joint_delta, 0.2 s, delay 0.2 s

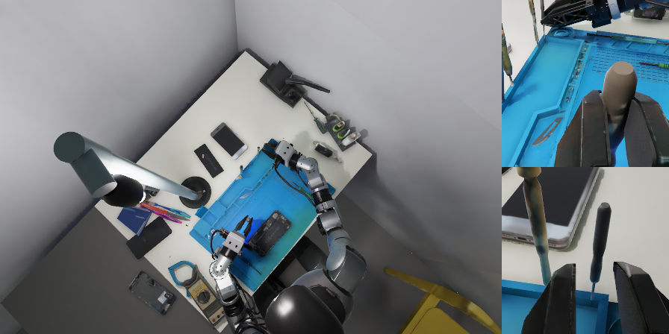R joints -33 -23 -30 35 0 6 45, 385 -284 49, 91 22 -34, 23 -97 -3, 17. L joints -29 14 -16 -21 -7 39 -54, 257 -61 131, 21 -95 -22, -98 -22 2, 10. Camera 245 -55 1079, 13 -14 -98, -72 -69 0

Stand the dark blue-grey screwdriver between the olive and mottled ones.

R624534476321531553525501 L500500500500500500500490
